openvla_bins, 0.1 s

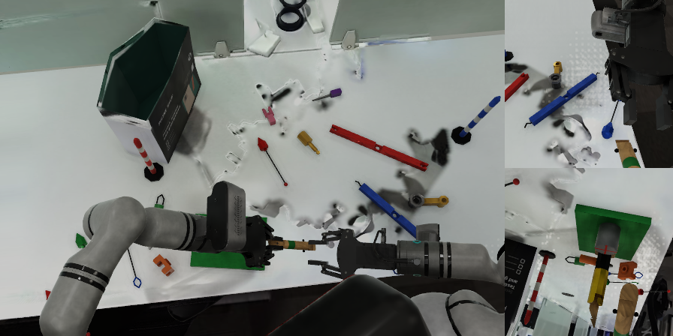R 115 150 822, -94 1 34, -4 99 -13, 30. L 41 137 838, 72 20 66, 1 95 -30, 11. Camera 1017, 0 -36 -93

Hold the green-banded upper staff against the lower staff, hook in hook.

127 128 128 129 127 128 123 126 125 130 138 124 138 0
